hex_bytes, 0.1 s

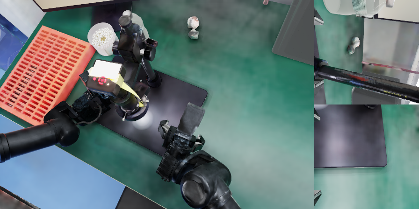R -72 792 188, 4 84 54, 88 23 -42, 100. L -228 784 390, 78 13 62, 63 -17 -76, 84. Camera 850, -18 93 33, 98 19 0

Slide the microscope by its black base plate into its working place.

81C82478280080080007C82778976680A7F68051B3
